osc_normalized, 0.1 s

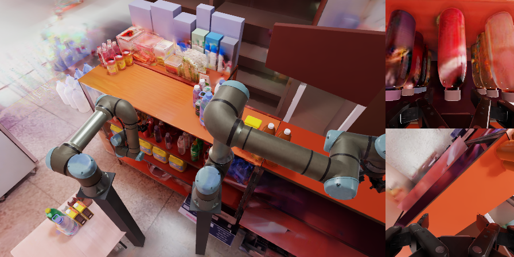R 3 -901 754, 23 -36 -91, 93 37 9, 88. L 639 236 178, 87 -38 -31, 39 92 0, 72. Camera -480 -291 1541, 63 8 -77, 12 -99 0

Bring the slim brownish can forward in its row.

[0.000, 0.000, 0.000, 0.000, 0.000, 0.000, -1.00, -0.026, 0.010, 0.026, 0.000, 0.000, 0.000, -0.64]
